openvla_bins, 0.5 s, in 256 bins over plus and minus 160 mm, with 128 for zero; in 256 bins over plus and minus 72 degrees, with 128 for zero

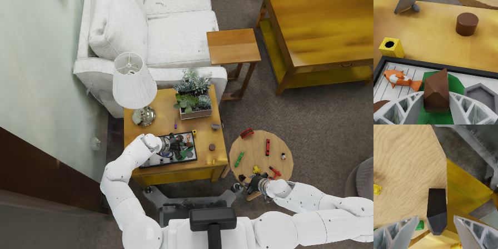R 326 295 1354, -31 2 95, -74 62 -25, 44. L -9 122 1464, 67 7 74, 33 86 -38, 24. Camera 1433, -1 -40 -92

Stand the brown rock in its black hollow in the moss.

129 129 128 128 128 128 104 128 128 130 128 128 128 31
